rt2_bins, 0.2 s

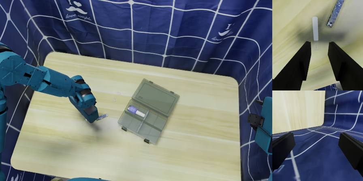R 377 -395 362, 56 0 -83, 83 -1 56, 72. L 372 222 72, -7 4 -100, -60 -80 1, 27. Camera 70 -46 1138, 39 6 -92, 15 -99 0

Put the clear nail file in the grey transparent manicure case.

0 128 128 128 128 128 128 0 129 131 129 128 126 134 158
